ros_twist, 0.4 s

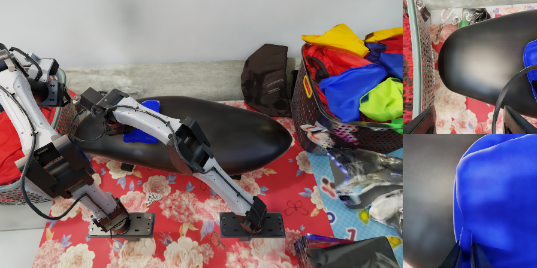R 312 232 304, 37 12 -92, 22 -97 -4, 9. L 298 382 479, 49 -1 -87, -1 -100 0, 55. Camera -190 -48 1046, 54 0 -84, 0 -100 0

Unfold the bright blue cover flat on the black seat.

right_twist: {linear: {x: 0.004, y: -0.005, z: 0.030}, angular: {x: 0.35, y: 0.03, z: 0.01}}
right_gripper: {position: 0.000}
left_twist: {linear: {x: 0.000, y: 0.000, z: 0.000}, angular: {x: 0.00, y: 0.00, z: 0.00}}
left_gripper: {position: 0.055}
